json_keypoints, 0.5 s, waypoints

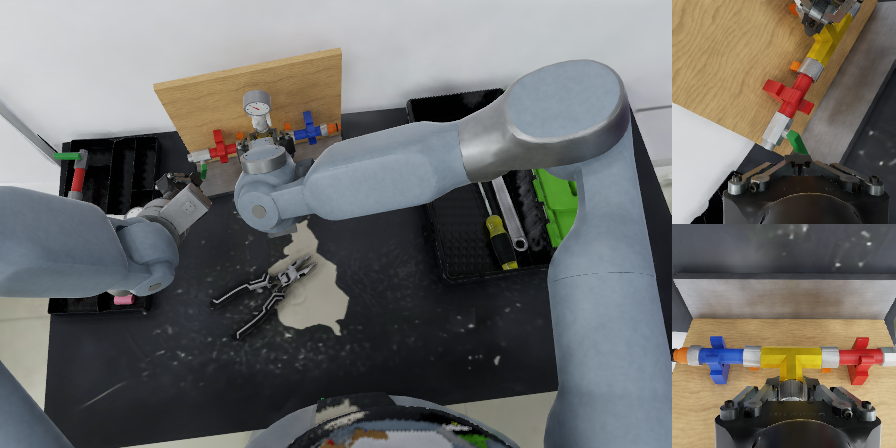R 588 88 136, 73 8 -68, -11 99 0, 24. L 545 220 84, 72 -10 -68, -60 -58 -55, 0. Camera 111 15 940, 34 -4 -94, -12 -99 0
{"right": {"points": [500.9, 78.0, 218.1, 590.6, 65.7, 136.3, 585.7, 109.5, 136.2]}, "left": {"points": [458.0, 232.1, 166.1, 538.7, 214.2, 78.5, 550.8, 225.7, 89.6]}}

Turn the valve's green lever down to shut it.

{"right": {"points": [504.3, 77.7, 219.4, 593.2, 77.4, 138.2, 591.0, 97.3, 138.2]}, "left": {"points": [446.0, 250.3, 170.5, 526.6, 232.1, 82.9, 538.7, 243.6, 94.0]}}
